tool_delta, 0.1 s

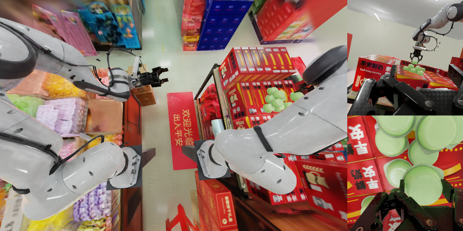R 891 618 311, 0 100 0, 7 0 100, 64. L -5 536 395, 96 -25 8, 2 -26 -96, 88. Camera 1094, 5 97 26, 100 -5 0

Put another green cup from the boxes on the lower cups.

R515487495500500509460 L500500500500500500501
